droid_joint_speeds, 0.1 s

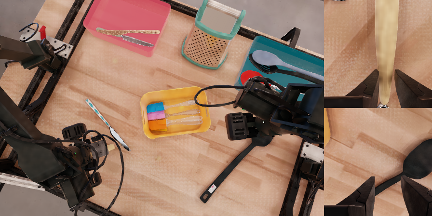R joints -6 90 74 -75 0 54, 31 -200 151, 1 -1 -100, 49 -87 1, 24. L joints -39 112 74 -54 1 -82, -222 196 41, 1 0 -100, -74 -67 -1, 14. Camera -102 6 700, 15 6 -99, 39 -92 0

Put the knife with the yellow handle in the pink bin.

[0.00, 0.00, 0.00, 0.00, 0.00, 0.00, 0.70, 0.10, -0.27, 0.19, -0.49, 0.00, 0.11, 1.00]
